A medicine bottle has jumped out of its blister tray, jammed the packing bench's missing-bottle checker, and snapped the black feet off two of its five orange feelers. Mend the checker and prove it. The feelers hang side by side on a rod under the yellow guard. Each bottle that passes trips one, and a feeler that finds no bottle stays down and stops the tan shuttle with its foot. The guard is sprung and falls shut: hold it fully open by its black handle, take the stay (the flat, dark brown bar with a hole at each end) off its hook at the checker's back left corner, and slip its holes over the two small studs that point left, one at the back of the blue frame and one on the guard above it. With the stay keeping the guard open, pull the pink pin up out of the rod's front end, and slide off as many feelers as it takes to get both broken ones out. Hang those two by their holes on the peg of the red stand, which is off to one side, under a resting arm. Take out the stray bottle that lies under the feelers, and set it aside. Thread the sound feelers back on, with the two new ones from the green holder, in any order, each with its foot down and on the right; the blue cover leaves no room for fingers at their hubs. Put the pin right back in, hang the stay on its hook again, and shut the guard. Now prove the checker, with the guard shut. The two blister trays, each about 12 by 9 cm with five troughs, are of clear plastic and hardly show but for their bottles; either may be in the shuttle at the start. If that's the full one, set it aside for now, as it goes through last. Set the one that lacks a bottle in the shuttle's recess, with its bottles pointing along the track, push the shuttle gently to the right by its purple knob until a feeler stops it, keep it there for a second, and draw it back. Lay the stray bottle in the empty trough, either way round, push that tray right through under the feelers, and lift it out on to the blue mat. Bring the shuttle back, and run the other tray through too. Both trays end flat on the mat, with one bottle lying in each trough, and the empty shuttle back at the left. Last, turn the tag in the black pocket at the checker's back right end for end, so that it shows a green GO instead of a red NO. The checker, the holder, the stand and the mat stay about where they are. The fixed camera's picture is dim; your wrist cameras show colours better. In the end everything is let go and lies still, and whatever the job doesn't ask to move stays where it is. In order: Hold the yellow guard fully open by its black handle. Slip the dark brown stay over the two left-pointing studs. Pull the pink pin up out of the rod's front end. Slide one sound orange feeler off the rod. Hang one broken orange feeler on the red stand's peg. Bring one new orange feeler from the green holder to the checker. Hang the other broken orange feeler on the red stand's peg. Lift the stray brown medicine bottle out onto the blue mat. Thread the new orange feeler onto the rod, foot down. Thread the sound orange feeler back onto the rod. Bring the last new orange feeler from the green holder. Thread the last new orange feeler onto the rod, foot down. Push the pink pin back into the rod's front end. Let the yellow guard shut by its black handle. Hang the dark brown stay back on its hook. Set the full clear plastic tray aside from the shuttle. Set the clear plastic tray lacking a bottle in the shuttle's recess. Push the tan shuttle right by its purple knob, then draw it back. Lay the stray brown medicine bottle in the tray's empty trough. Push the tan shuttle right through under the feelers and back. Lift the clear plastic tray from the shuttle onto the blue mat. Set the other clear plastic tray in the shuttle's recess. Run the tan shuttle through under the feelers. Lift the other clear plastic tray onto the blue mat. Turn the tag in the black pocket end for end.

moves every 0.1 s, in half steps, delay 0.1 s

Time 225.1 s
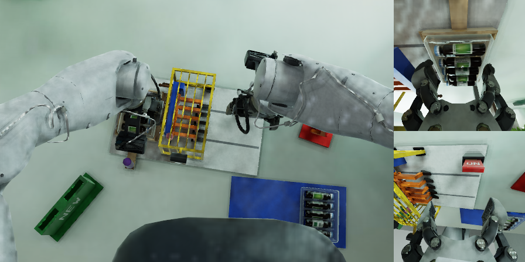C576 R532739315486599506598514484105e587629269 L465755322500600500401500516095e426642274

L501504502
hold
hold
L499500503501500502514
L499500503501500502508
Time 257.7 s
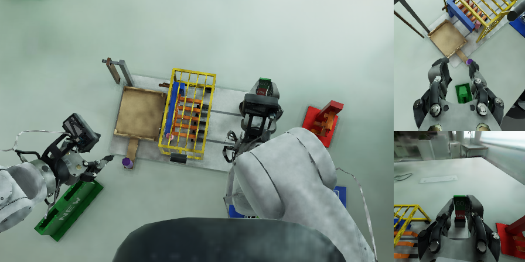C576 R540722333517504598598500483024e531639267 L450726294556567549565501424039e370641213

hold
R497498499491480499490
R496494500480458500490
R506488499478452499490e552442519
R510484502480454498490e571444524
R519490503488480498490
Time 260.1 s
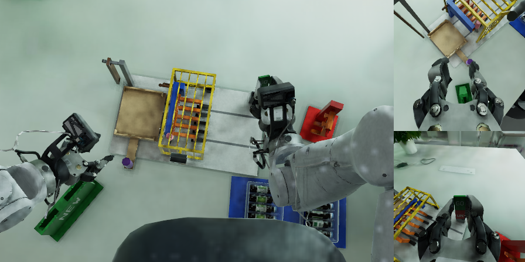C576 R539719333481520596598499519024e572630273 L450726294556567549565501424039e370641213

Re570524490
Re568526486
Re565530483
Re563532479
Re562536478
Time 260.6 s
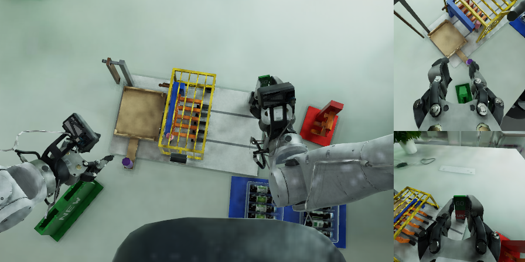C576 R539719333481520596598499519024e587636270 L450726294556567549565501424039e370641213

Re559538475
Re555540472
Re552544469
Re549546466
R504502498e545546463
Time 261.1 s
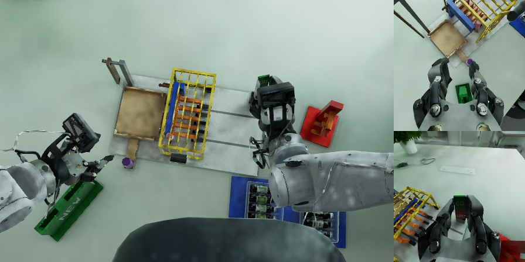C576 R539719333481520596598500519024e602647262 L450726294556567549565501424039e370641213

R504504498e540548461
R502504499e537550460
R502504499e534552457
R504502500e529552455
R506504499e525554452
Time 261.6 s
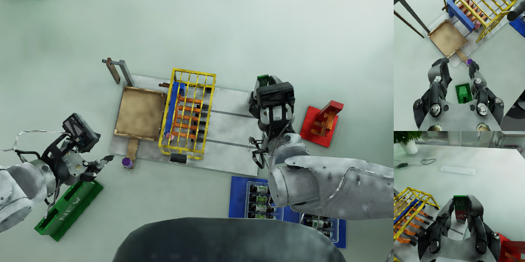C576 R538719333481520596598500519024e610658253 L450726294556567549565501424039e370641213

R506504498e521554452
R506506498e515556450
R504506498e509556450
R504506498e505556450
R506506498e501554447
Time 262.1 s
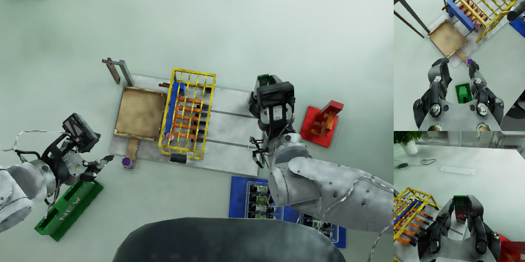C576 R538719333481519596598499519024e615671241 L450726294556567549565501424039e370641213

R504506498e497554447
R503506497e492554447
R501506497e486554447
R501506497e482552447
R501506497e477552447
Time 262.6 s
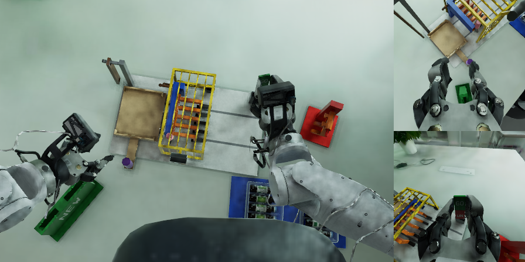C576 R539719333481519596598499519024e613684228 L450726294556567549565501424039e370641213

R501506497e472550449
R501506497e468548451
R501504497e463544450
R501504497e460542452
R501504497e456540454
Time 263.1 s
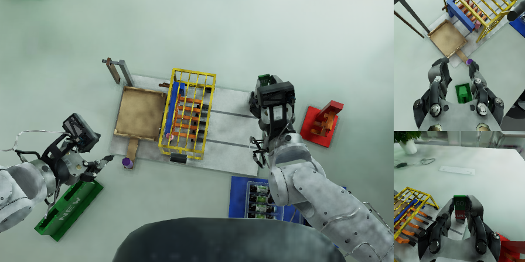C576 R539719333481520596598499519024e605696216 L450726294556567549565501424039e370641213

R502504499e452538455
Re449536457
R504502498e445532458
R504502498e441530460
Re438526463
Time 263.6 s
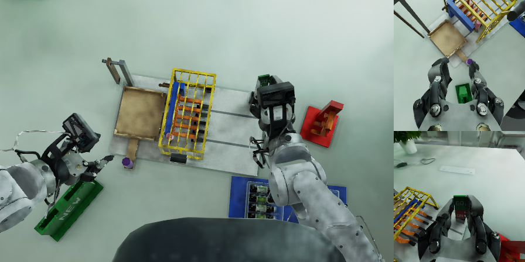C576 R539719333481520596598499519024e594705205 L450726294556567549565501424039e370641213

Re443522470
hold
hold
hold
hold
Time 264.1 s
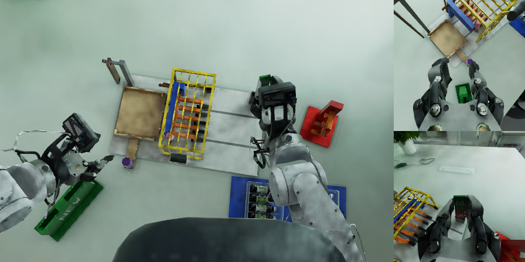C576 R539719333482520596598500518024e583709200 L450726294556567549565501424039e370641213

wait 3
R501508497511520500490
R503514497524542500490
R490530491525546502490
R490532491525546502490
R491522495513524501490
R489514500
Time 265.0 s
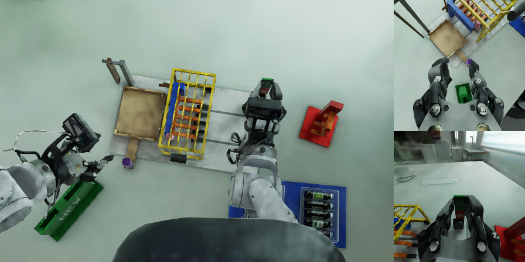C576 R540722332516500599599500484024e566712198 L450726294556567549565501424039e370641213

hold
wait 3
R502504499
R502508499
R502516499
R500522500
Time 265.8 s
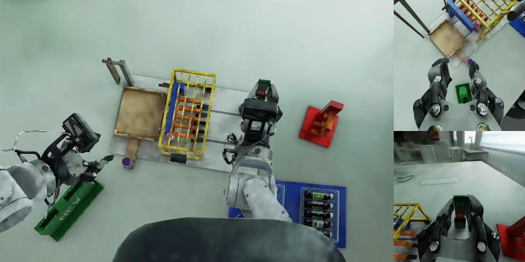C576 R540724332517499599599500483024e564712199 L450726294556567549565501424039e370641213

R500524500
R498524501
R500516500
R500506500
hold
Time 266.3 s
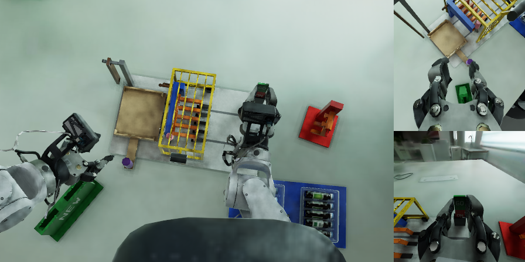C576 R540728332516499599599500484024e563712199 L450726294556567549565501424039e370641213

hold
R500516500
R500534500
R500546500
R500544500
R500526500
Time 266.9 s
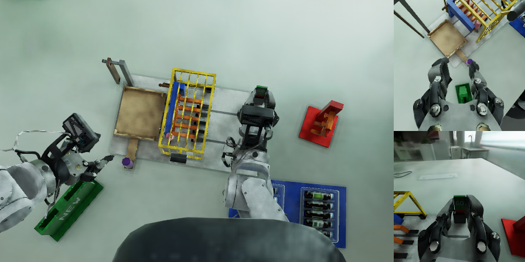C576 R540734332517499599599500483024e561712200 L450726294556567549565501424039e370641213

R500510500
hold
hold
hold
R500500500500502500519
R500500500500502500519
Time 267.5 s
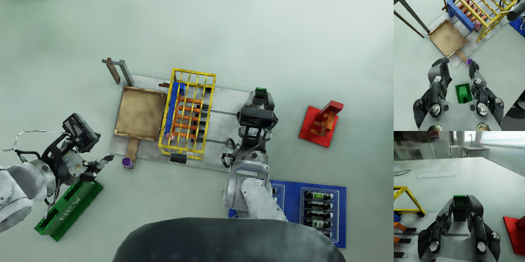C576 R540737332517499599599500483025e561712200 L450726294556567549565501424039e370641213

R500500500500500500514
hold
hold
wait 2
R496486476
R493472453
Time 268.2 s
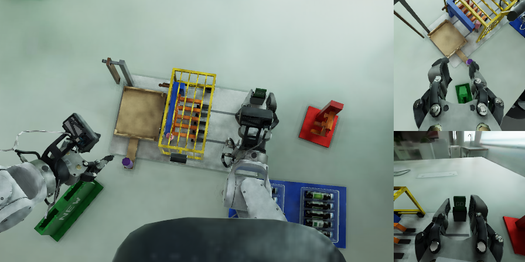C576 R540736331517499599599500483041e562712199 L450726294556567549565501424039e370641213

R499464437480494500500
R510458432460486502500
R524444440453482503500
R518458460467486503500
R526450460460484502500
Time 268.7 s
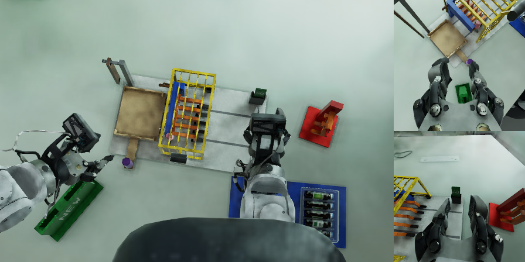C576 R542728318508527596600498492041e576709189 L450726294556567549565501424039e370641213

R533452445438478503500
R546426439432476503500
R532440462460484502500
R518458486487494499500e516498526
R504486498
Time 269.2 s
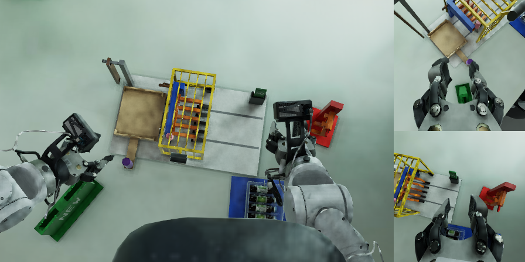C576 R549719307494564577600500507041e589706194 L450726294556567549565501424039e370641213

hold
hold
hold
hold
hold
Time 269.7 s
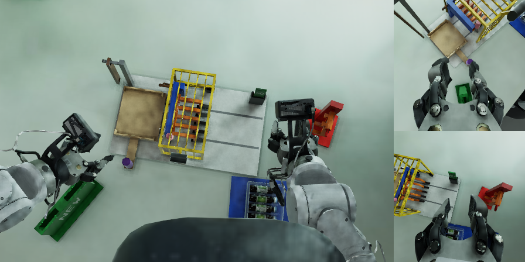C576 R549718307494564577600500507041e589706195 L450726294556567549565501424039e370641213

hold
hold
hold
hold
hold
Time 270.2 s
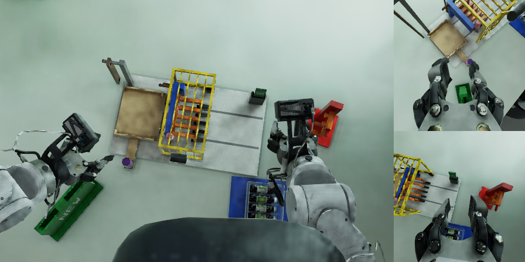C576 R549718307494564577600500507041e589707195 L450726294556567549565501424039e370641213

hold
hold
hold
hold
hold
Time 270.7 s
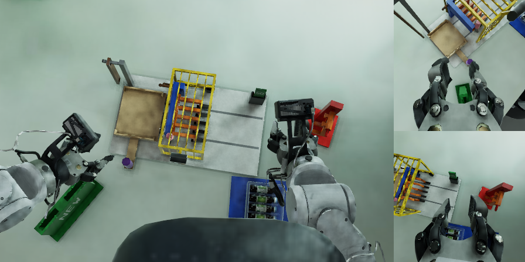C576 R549718307494564577600500507041e589707195 L450726294556567549565501424039e370641213

done
